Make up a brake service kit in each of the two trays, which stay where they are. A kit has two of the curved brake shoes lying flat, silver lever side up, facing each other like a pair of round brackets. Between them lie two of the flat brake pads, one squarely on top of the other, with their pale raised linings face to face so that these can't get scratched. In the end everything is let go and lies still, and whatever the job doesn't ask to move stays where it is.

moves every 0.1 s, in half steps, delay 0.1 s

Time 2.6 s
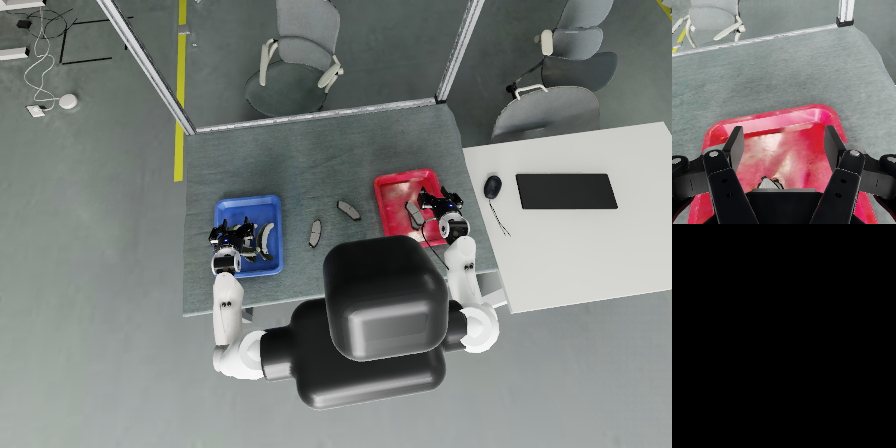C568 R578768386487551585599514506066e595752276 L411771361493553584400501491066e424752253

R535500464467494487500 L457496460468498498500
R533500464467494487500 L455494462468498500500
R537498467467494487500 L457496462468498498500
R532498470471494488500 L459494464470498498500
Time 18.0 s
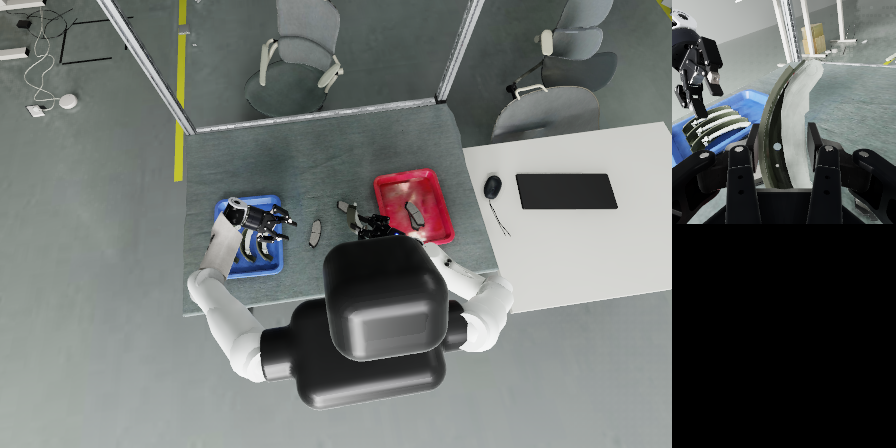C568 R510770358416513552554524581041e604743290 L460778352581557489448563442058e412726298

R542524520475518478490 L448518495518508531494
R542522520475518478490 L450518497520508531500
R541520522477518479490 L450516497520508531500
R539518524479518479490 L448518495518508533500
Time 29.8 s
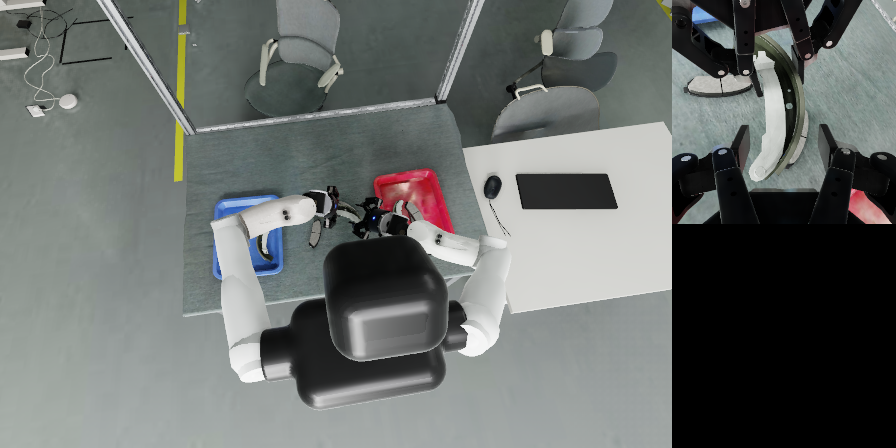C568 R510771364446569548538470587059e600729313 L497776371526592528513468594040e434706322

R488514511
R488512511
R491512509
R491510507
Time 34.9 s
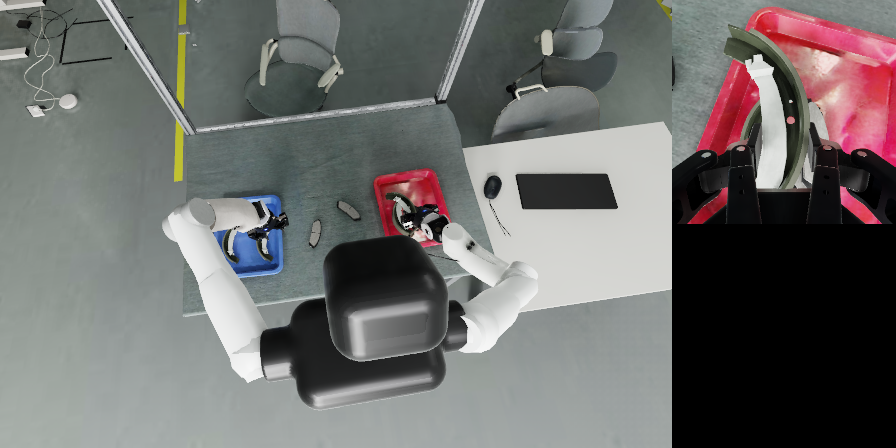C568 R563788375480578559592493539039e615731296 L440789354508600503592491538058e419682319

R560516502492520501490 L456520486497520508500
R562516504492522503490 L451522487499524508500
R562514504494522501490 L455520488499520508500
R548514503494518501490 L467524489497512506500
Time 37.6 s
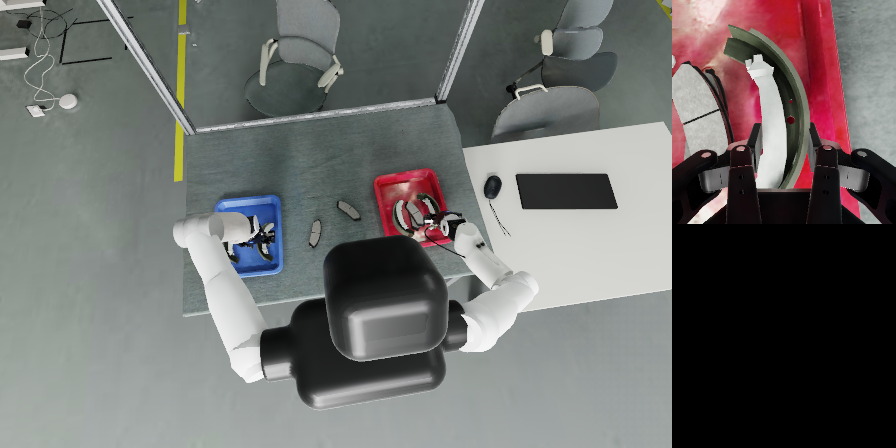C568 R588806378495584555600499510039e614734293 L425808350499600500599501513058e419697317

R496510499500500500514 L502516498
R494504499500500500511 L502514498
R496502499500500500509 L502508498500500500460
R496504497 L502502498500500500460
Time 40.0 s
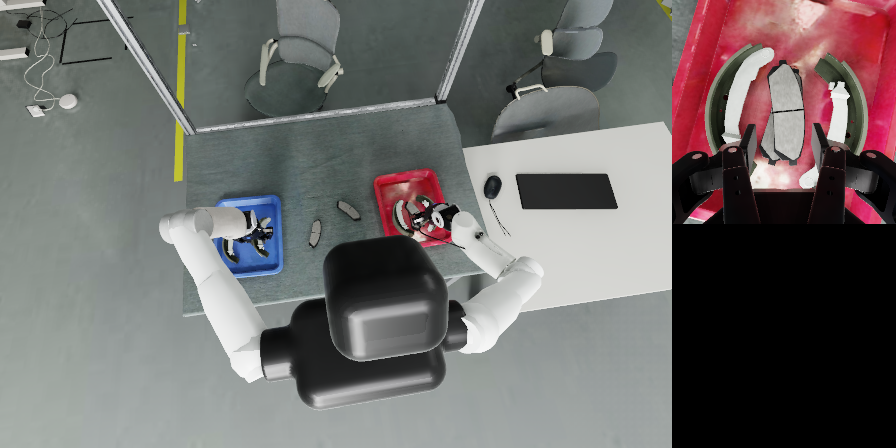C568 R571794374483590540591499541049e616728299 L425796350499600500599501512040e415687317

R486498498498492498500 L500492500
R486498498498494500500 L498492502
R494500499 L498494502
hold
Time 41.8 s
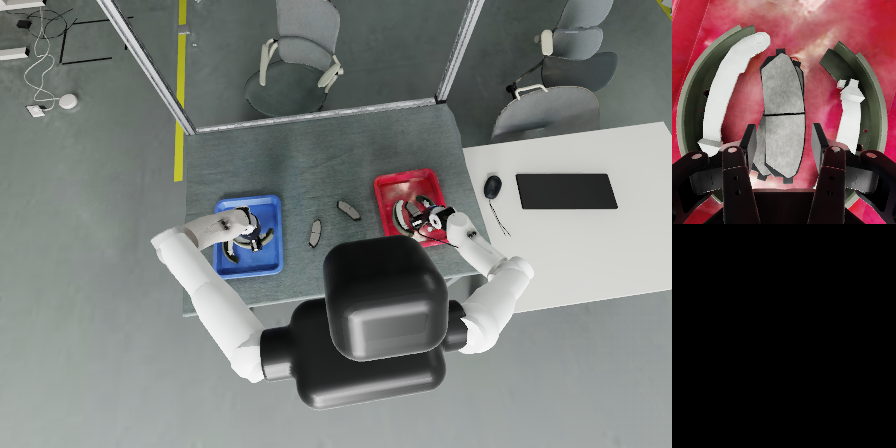C568 R572805376482590539590499544049e611732301 L426795349500600500465500594040e407695310

R498510498 L499502496500398500490
R500510498 L499502496498400500490
R500508498500498500460 L501502496498400498490
R500504498498498500460 L503502496500400498490e483536474
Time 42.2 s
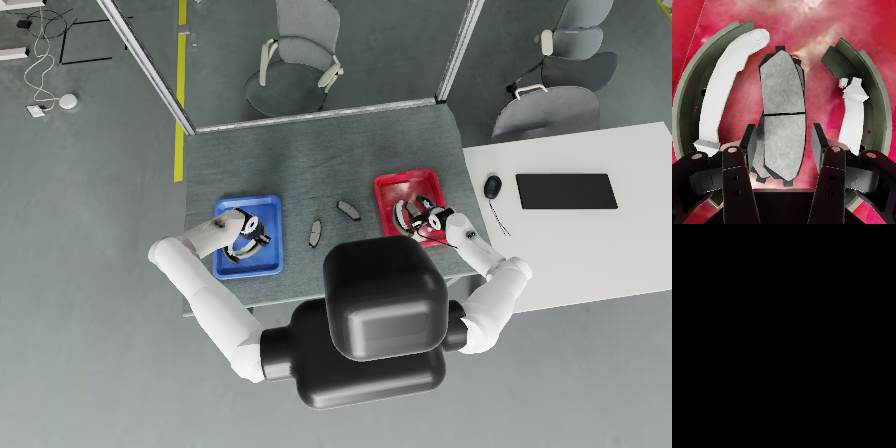C568 R572807376482590539590499544043e610732301 L426795349500600500410500543040e405699306

R500500500500500500463 L501502494500414500490e485536474
R500502500500500500464 L501506490498430498490
R500502498500500500464 L505506505498464498490
R500502498500500500464 L507504519498490498490
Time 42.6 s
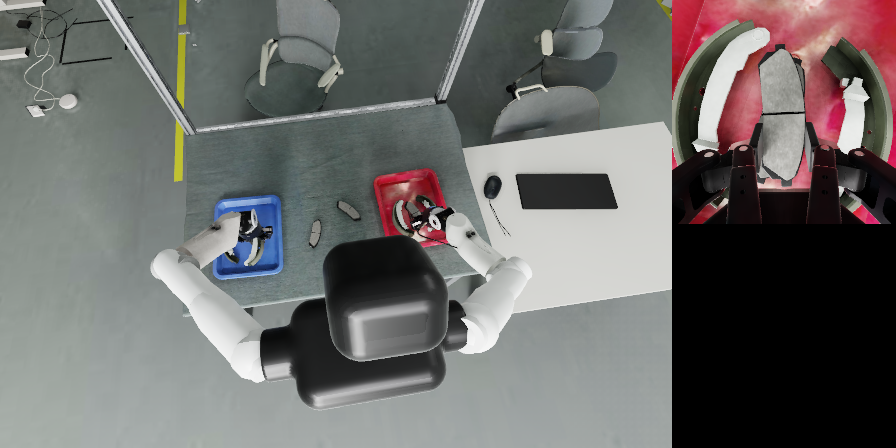C568 R572807376482590538589499545036e610732301 L426795349500600500401500488040e403704303

L514514532
L517524541
R500486498 L516542528
R500472498 L512554514
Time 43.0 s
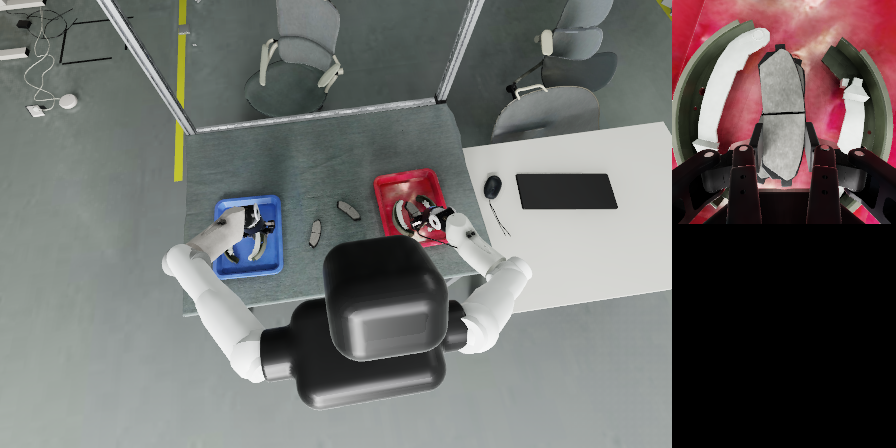C568 R572807376481591538589499545036e611732301 L428799356500600500401500485040e409708307

R500448502500498500490 L508552501
R495430503502496500490 L504544499
R499446508 L502526498
R486460502502486500490 L502516498
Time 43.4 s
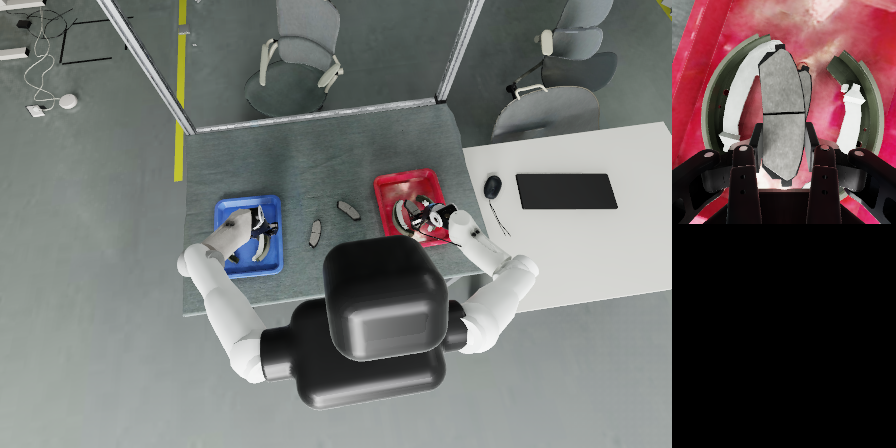C568 R570798375480591537588500547036e614729301 L429807357501600500401501485040e415714309

R466462495500476500490 L500512500
R450464493502468500490 L500510500500500502515
R447474491502464500490 L500504500500500500515
R445478490502462500490 L500502500500500500513
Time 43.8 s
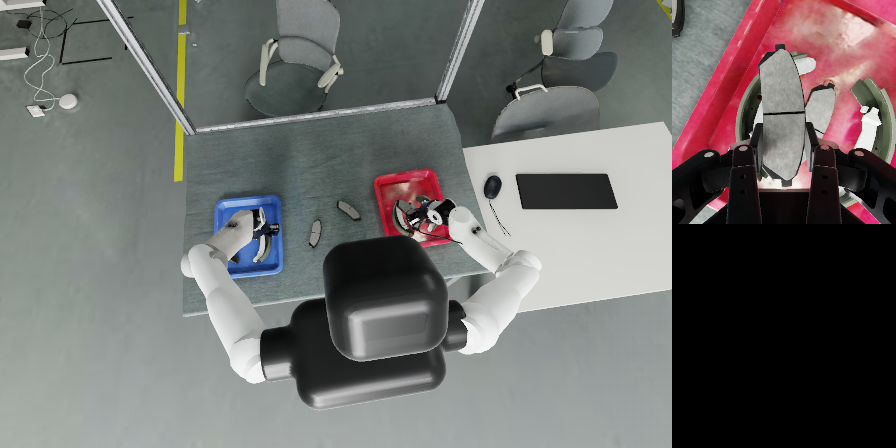C568 R563792372474591532578500563036e615726303 L429809357501600500401501485045e416716309

R441478490502462500490 L498500500
R439478490502462500490 L498498500
R439478490502462500490 L498498500
R439478492504464501490 L498492500
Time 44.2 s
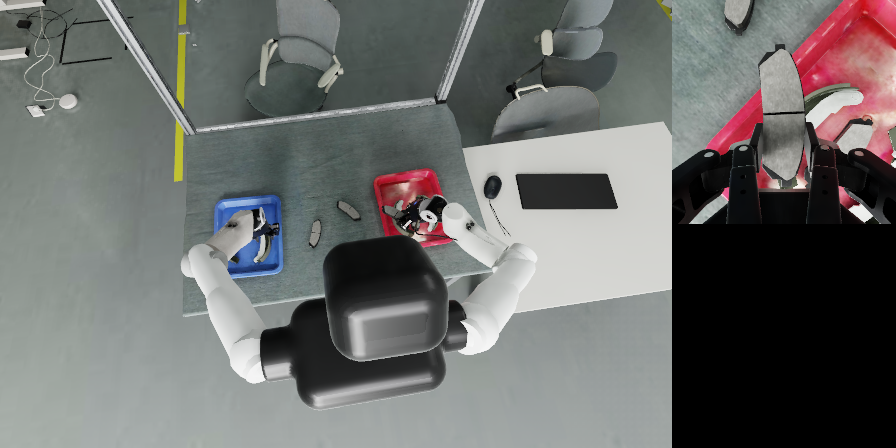C568 R551789368466591523558500582036e612725307 L429809357501600500401501485053e416715309

R437478489504464503490 L500488500
R437478487502462502490 L498482500
R439478490502462500490 L500478500
R439478492502462500490 L498472500
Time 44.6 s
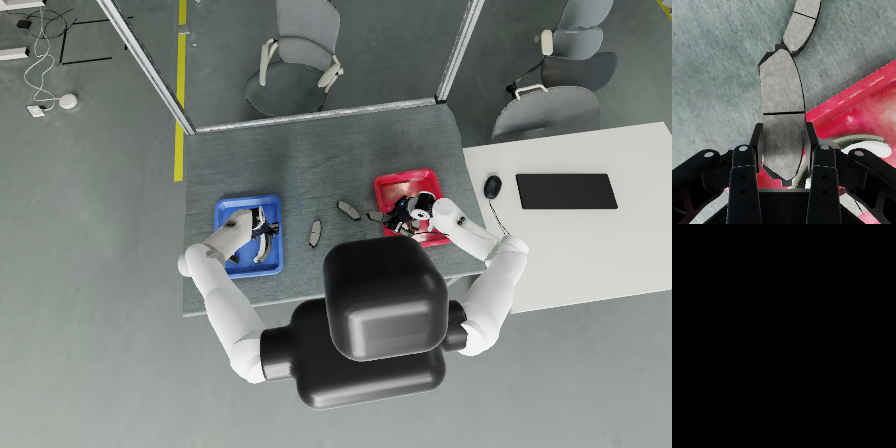C568 R539786365461591514533500594036e607724312 L429807356500600500401500485053e414714309

R439478492502462500490 L500470502
R439478490502462502490 L498468502
R437478489502462502490 L500468502
R437478489502464500490 L500470502
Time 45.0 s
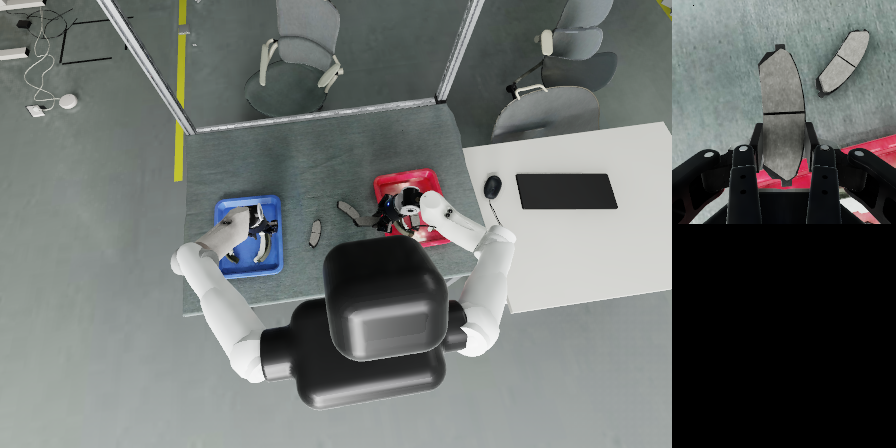C568 R528783361458591502506500600036e600723319 L429801356500600499401500485053e411710308

R437478489502464500490 L500474502e485492492
R460484497502478502490e473464535 L500484500e491500493
R464484497502482502490e477458535 L501494496
R473482502502478498490 L501494496
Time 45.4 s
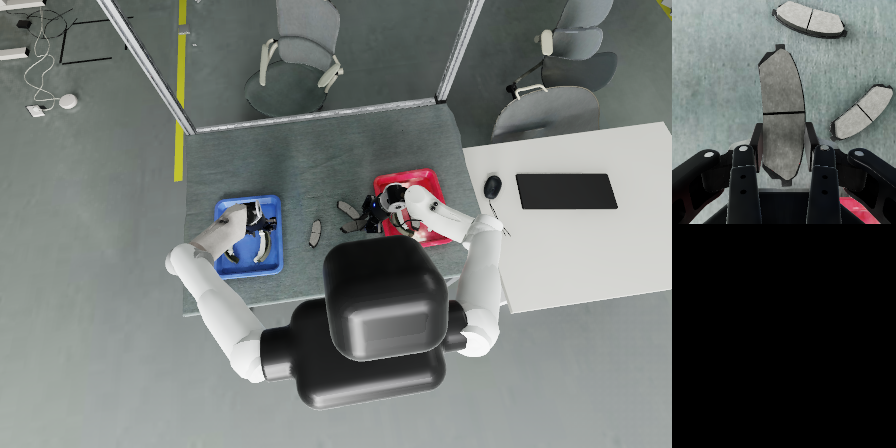C568 R518781358458591493485501599036e592719325 L429797357500600500401500485053e409708307

R464482499502478500490 L500492500
R473486502502486500490 L500492502
R480486501502488500490 L500496500
R482488500502488500490 L500496500
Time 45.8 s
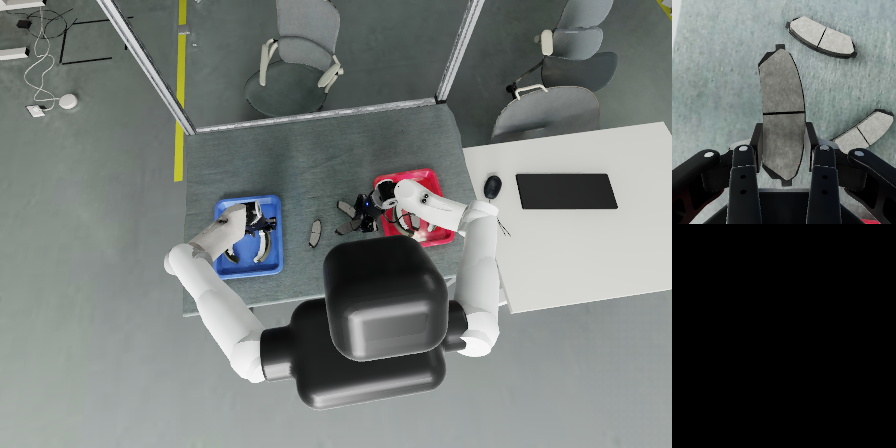C568 R513780357460591488472501596036e587711331 L429796357501600500401500485053e409707307

R482486502502490502490
R484488502502490502490
R484490502502490500490
R484488502502492500490
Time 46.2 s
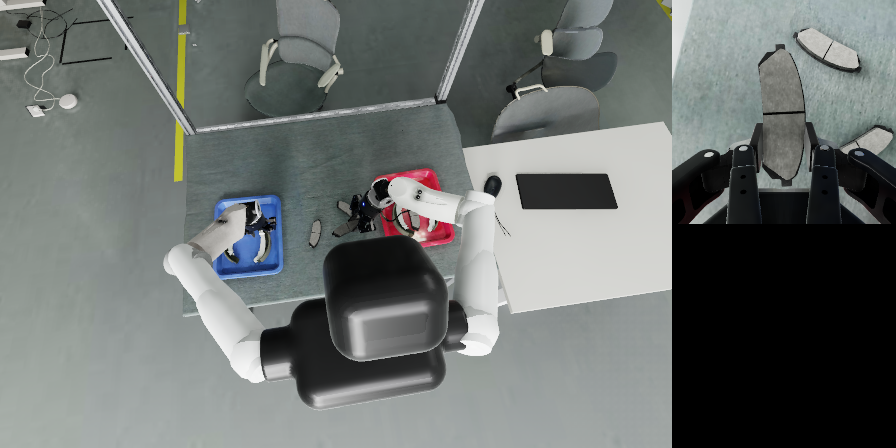C568 R510779356460591485465500594036e584705335 L429795357501600500401500485053e409707307

R484490502502492500490 L500498500
R492494501e485478508
R494492503
R497494504
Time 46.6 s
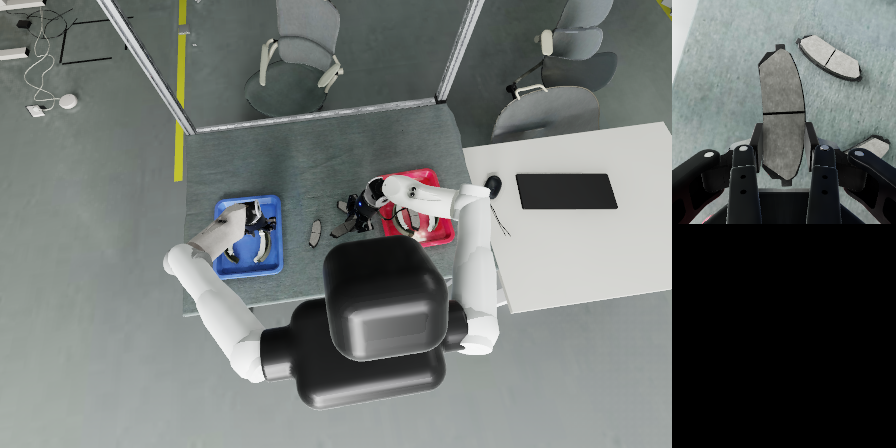C568 R508778356461591484461500592036e580701337 L429795357501600500401501485053e408707307

R498496502
R498496502
R498496502
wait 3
R494498499500498500490
R488496496500494500490
R486496496500492500490e474470511
R494496499e481476507
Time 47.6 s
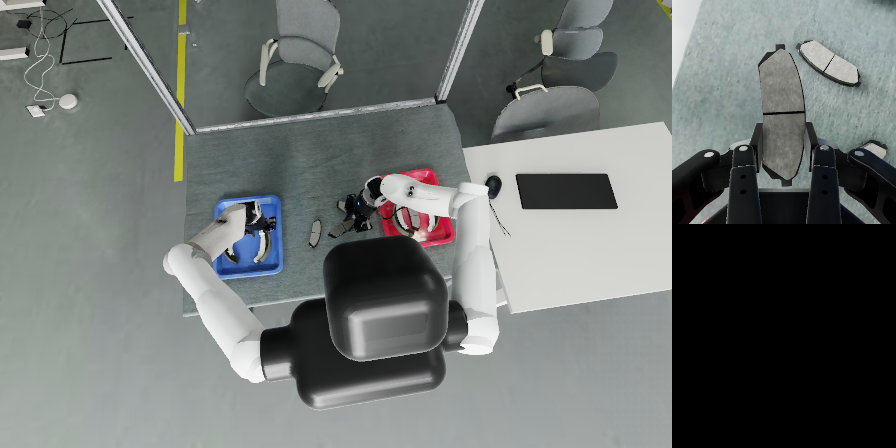C568 R506777356461590482459500591036e579699337 L429795357501600500401501485053e408707307

R497496506
hold
hold
hold
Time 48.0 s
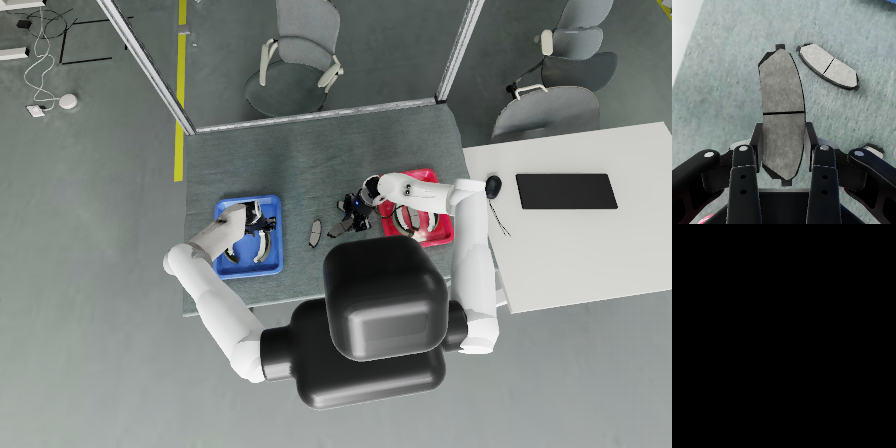C568 R505776356462591483457499591036e576696338 L429795357501600500401501485053e408707307

hold
L508496499502504500500
L516492498504508499500
L535484497506518497500
L549478497509526495500
L561474494511532495500
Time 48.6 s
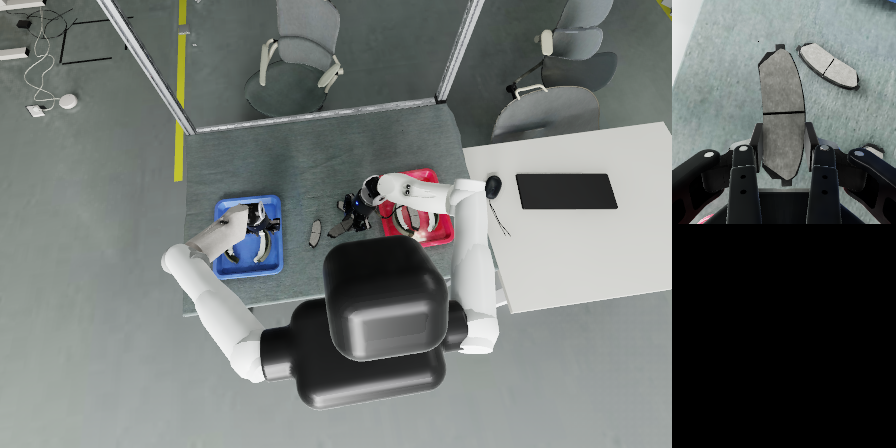C568 R505777356462591483457499590036e576696338 L434793356502600503400503495053e407706307

L564474493513534496500
L537484495506520497500
L537484495506520497500
L553478493511528495500
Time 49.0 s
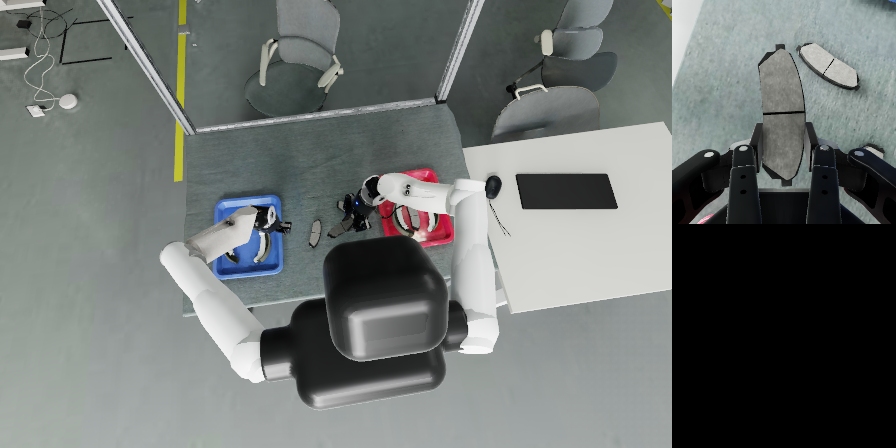C568 R505777356462591483457499590036e576696338 L445788355506599509401505514053e407703307

L541482496507520495500
L541482496506520497500
L555478493511530495500
L543484494507522495500e504504503
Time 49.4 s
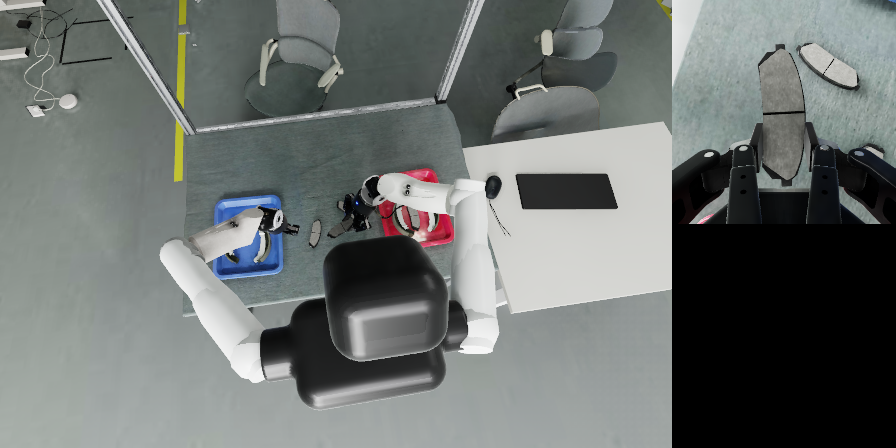C568 R505777356462591483457499590036e576696338 L454784354511598514405506531053e407701308

L541484496506520497507e504504503
L558480492509528495507
L543484494507520495500
L543482496506520497500
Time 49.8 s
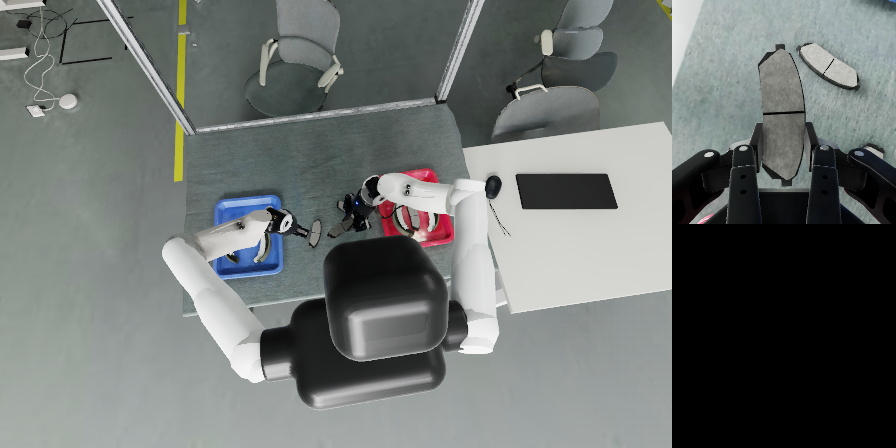C568 R505777356462591483457499590036e576696338 L464780353517597517412507547059e408701309

L556478491511530495500
L543484494506522497500
L541484494506520497500
L557478494511528495500
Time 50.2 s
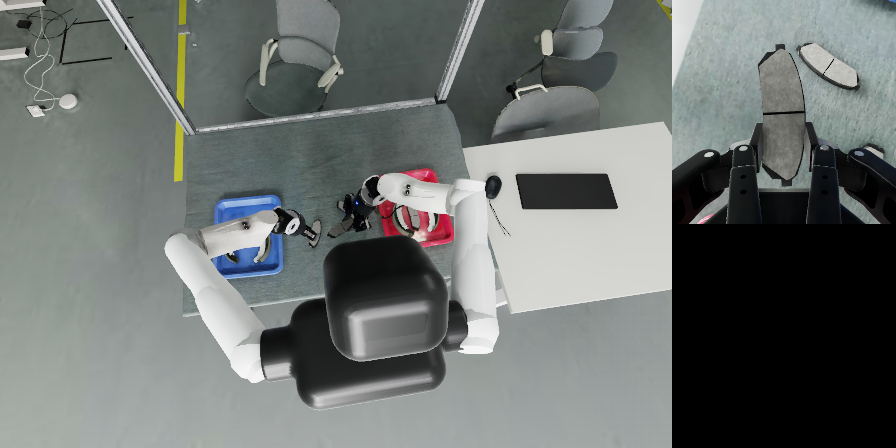C568 R505777356462591483457499590036e576696338 L472776352522595520421506561060e410700311

L543484494507522495500
L543484494506522497500
L557478494511528495500
L545484494506520497500
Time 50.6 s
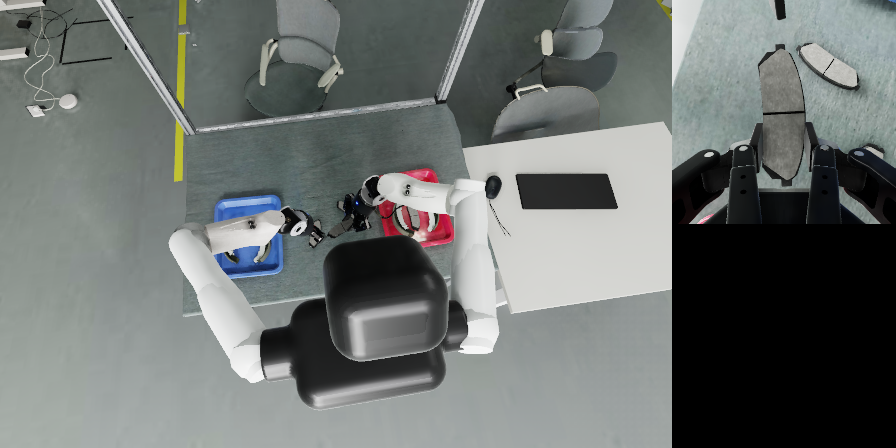C568 R505777356462591483457499590036e576696338 L482772351529593521433504574060e413698313

L541488494506520497500
L549488495508524497500e521508511
L539490495505518497500e517510508
L533508496503512496500
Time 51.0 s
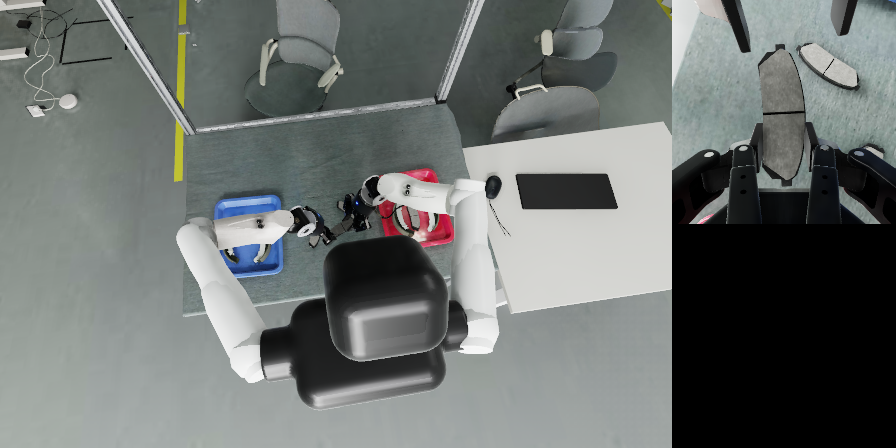C568 R505777356462591483457499590036e576696338 L491769350534591522445501583060e417698316

L530520502502510498500
L526520500500508500500
L516520502
L510522503
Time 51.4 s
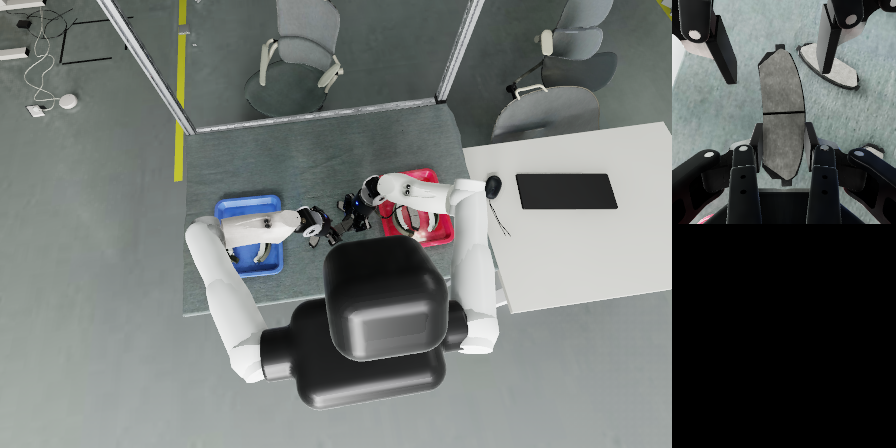C568 R505777356462591483457499590036e576696338 L496771351536591521450500587060e420700318

L508522501
L506520501
L506518501
L504514501
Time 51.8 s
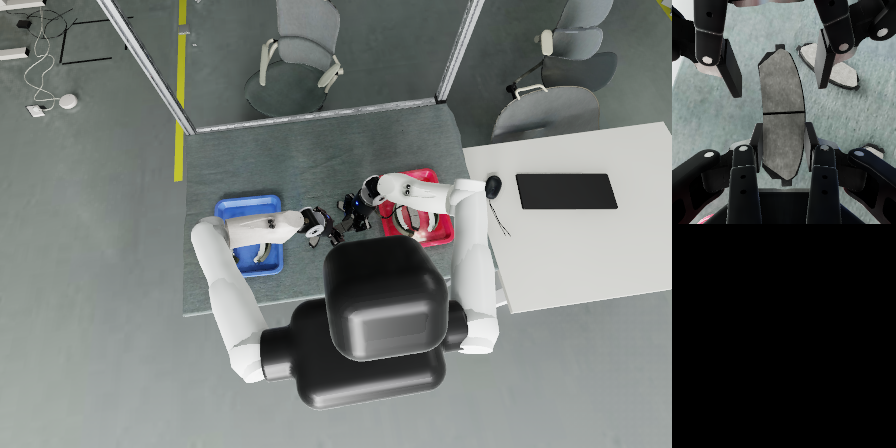C568 R505777356462591483457499590036e576696338 L497774352536591521450500587060e423702318

L504512501
L504514501
L504512499
L502508498500500500460
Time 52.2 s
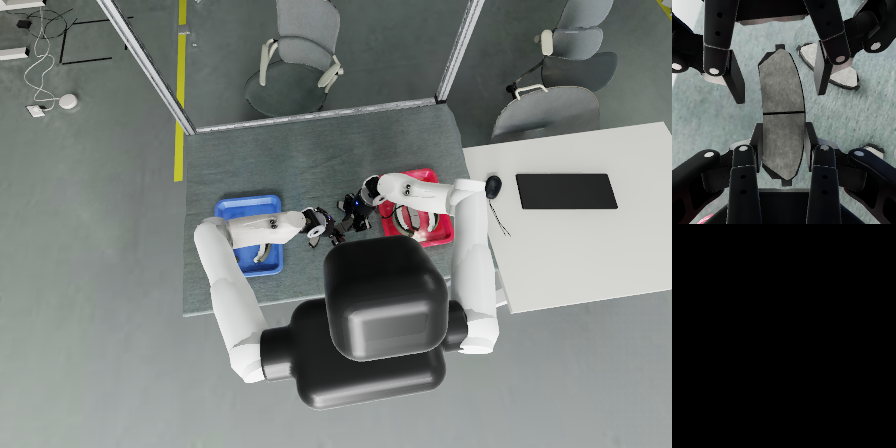C568 R505777356462591483457499590036e576696338 L498776352536591521450500587060e424703318

L500506500500500500460
L500504500500500500460
L500504498500500500466
L500504498500500500466
